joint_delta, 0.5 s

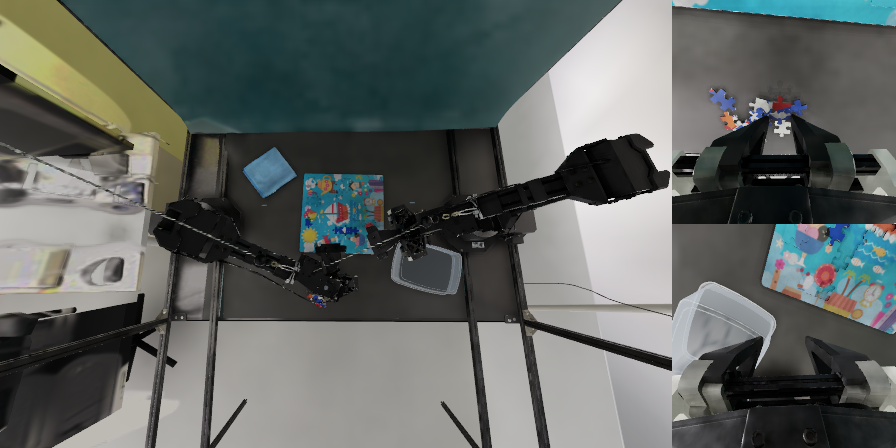R joints 13 -10 38 0 61 -8, -57 -194 111, 0 1 -100, 94 35 0, 51. L joints -25 33 -9 0 68 -117, -204 16 42, 0 2 -100, 4 -100 -2, 26. Camera -156 -10 807, 20 2 -98, 0 -100 -2

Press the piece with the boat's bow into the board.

R503505512498499500501 L689406659506430711493
